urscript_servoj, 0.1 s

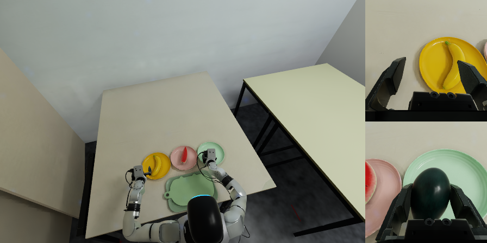R joints -47 -38 45 18 79 21 -38, 448 -124 83, 87 0 -50, -4 -100 -6, 53. L joints -14 70 -11 -2 -76 28 12, 367 308 125, 90 6 -43, 7 -100 0, 81. Camera -94 65 1091, 65 -3 -76, -8 -100 -3
servoj([-0.8277, -0.6630, 0.7905, 0.3176, 1.3716, 0.3614, -0.6638]) # right
rq_move(89) # right
servoj([-0.2459, 1.2241, -0.1858, -0.0276, -1.3223, 0.4879, 0.2091]) # left
rq_move(3) # left

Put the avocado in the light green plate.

servoj([-0.8780, -0.5916, 0.8113, 0.6736, 1.2675, 0.2495, -0.4278]) # right
rq_move(216) # right
rq_move(0) # left
